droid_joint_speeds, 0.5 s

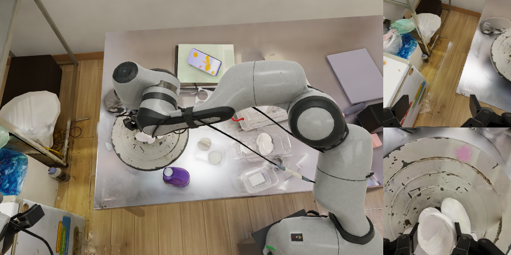R joints 154 -51 -109 -99 -52 109 59, 568 7 170, 1 -2 -100, -1 -100 2, 52. L joints 4 -64 8 -158 3 123 7, 350 374 415, 49 -1 -87, 2 -100 2, 90. Camera 122 17 1100, 37 -16 -92, -39 -92 0

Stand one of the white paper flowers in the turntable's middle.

[-0.01, -0.03, 0.03, 0.00, -0.04, -0.02, 0.02, 0.87, 0.00, 0.00, 0.00, 0.00, 0.00, 0.00, 0.00, 0.00]
